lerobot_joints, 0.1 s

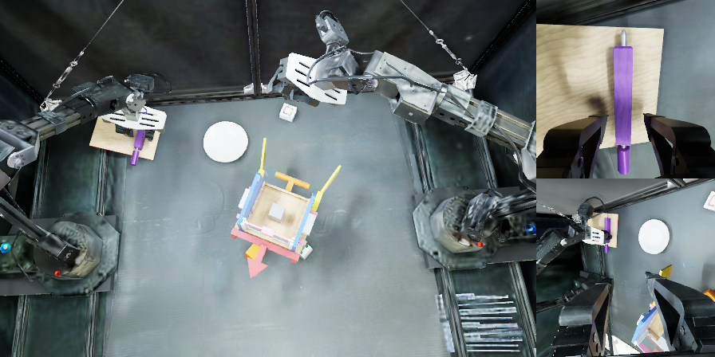R joints -32 -6 2 4 48 67, 237 -43 324, 33 63 -70, -3 -74 -67, 36. L joints 60 10 27 10 53 -26, 303 322 37, 3 12 -99, -20 -97 -13, 41. Camera -160 -4 981, 32 -1 -95, -7 -100 -1
{"right_j1.pos": -32.0, "right_j2.pos": -6.4, "right_j3.pos": 1.8, "right_j4.pos": 3.7, "right_j5.pos": 47.6, "right_j6.pos": 67.4, "right_grip.pos": 53, "left_j1.pos": 59.8, "left_j2.pos": 10.2, "left_j3.pos": 26.9, "left_j4.pos": 9.7, "left_j5.pos": 53.4, "left_j6.pos": -26.0, "left_grip.pos": 60}

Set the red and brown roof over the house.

{"right_j1.pos": -32.0, "right_j2.pos": -6.4, "right_j3.pos": 1.8, "right_j4.pos": 3.7, "right_j5.pos": 47.6, "right_j6.pos": 67.4, "right_grip.pos": 52, "left_j1.pos": 59.8, "left_j2.pos": 10.2, "left_j3.pos": 27.0, "left_j4.pos": 9.8, "left_j5.pos": 53.4, "left_j6.pos": -26.1, "left_grip.pos": 58}
